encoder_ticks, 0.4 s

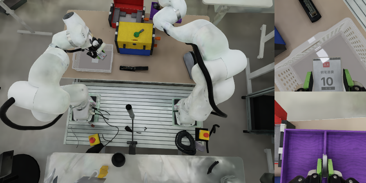R joints 73 3 -49 -114 -14 138 41, 614 -166 227, 45 -3 -89, -8 -100 0, 8. L joints 10 -29 -21 -151 -32 112 130, 317 255 114, -19 -31 -93, -86 51 1, 51. Camera -173 -29 1164, 22 1 -98, 4 -100 0
2884,2085,1489,755,1883,3615,2511,8,2162,1713,1805,326,1679,3319,3522,51

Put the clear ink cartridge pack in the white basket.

2884,2085,1489,755,1883,3615,2511,0,2147,1755,1802,278,1658,3406,3564,11
